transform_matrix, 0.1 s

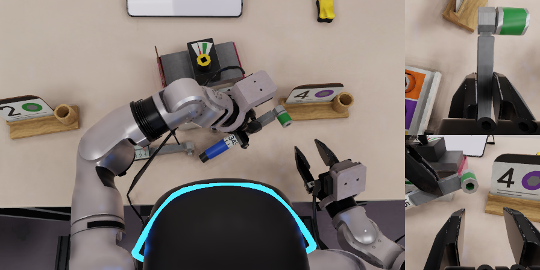R 209 -191 95, 94 28 -21, 29 -96 0, 36. L 270 -102 77, 8 -62 -78, -90 -38 21, 14. Camera 62 15 671, 30 -1 -95, -4 -100 0
right matrix: 0.204 0.285 0.936 0.209 0.062 -0.959 0.278 -0.191 0.977 0.001 -0.214 0.095; gripper: 0.036
left matrix: 0.422 -0.903 0.079 0.270 -0.688 -0.376 -0.621 -0.102 0.590 0.207 -0.780 0.077; gripper: 0.014

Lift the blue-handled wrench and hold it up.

right matrix: 0.205 0.286 0.936 0.210 0.062 -0.958 0.279 -0.191 0.977 0.001 -0.214 0.095
left matrix: 0.401 -0.907 0.129 0.276 -0.431 -0.311 -0.847 -0.110 0.808 0.284 -0.516 0.118; gripper: 0.000
